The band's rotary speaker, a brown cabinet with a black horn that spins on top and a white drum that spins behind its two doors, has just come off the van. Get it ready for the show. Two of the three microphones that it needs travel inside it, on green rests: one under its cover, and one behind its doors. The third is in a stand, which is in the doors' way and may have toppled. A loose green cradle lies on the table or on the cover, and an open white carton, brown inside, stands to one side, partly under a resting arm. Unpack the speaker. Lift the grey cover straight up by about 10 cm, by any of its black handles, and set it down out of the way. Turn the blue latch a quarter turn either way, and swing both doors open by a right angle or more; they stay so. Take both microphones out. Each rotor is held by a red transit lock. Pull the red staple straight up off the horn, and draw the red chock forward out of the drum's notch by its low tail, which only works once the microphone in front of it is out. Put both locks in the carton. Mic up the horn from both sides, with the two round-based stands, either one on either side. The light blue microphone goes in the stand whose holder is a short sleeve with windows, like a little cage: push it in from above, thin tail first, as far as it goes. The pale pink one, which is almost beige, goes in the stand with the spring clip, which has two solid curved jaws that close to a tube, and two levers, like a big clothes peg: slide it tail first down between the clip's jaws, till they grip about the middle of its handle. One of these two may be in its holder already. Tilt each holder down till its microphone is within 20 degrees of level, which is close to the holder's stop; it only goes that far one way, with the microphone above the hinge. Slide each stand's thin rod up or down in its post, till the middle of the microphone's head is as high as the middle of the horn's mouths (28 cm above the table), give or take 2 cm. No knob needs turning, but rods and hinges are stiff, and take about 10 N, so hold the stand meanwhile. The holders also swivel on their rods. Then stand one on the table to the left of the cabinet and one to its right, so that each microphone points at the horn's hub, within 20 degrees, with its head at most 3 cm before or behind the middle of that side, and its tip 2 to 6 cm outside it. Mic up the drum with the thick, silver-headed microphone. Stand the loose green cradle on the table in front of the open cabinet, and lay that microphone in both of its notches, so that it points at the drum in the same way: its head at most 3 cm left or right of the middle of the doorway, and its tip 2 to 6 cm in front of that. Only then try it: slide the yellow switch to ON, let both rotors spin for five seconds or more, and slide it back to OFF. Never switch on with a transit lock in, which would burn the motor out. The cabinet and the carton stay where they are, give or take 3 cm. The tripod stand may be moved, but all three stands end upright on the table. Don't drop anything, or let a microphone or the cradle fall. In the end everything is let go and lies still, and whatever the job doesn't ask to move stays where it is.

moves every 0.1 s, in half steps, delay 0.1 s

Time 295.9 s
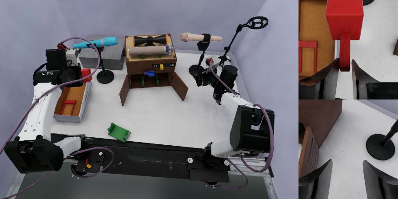C557 R569669400457525587588490546046 L420659375499570571600495506016

L448508528492502502490
L446512527492502502490
L429514531491498504490
L449510526494502503490
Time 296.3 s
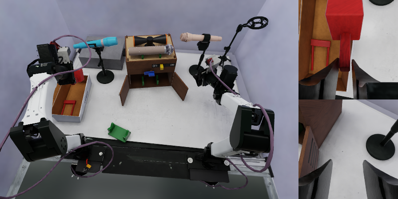C557 R569669400457525587588490546046 L409662378494575566599497512016

L465530522496504503490
L473546519499506502490
L478546519
L485572519
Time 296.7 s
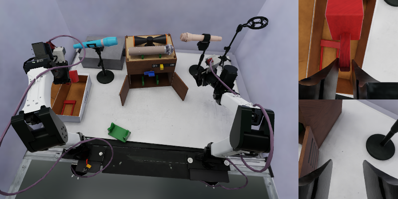C557 R569669400457525587588490546046 L400665380490579561599500516016

L495584518503506499490
L502566517506508501490
L502558522508508502490
L500548525511508501490
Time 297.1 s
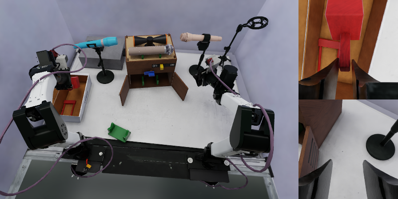C557 R569669400457525587588490546046 L398678379490581557599500517016

L501548523511508501490
L504550518509508500490
L504544518509508500490
L504536518509506500490
